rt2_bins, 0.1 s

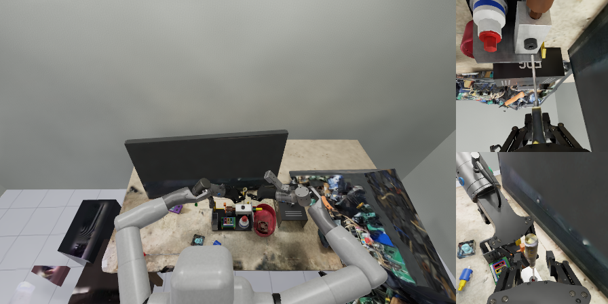R 483 -172 277, 38 84 -40, 91 -41 1, 35. L 492 -136 215, 17 -79 -59, 98 20 2, 15. Camera -82 -40 1149, 70 -2 -72, -2 -100 1

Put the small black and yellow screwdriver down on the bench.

0 129 131 127 128 128 128 134 128 128 128 128 128 128 255
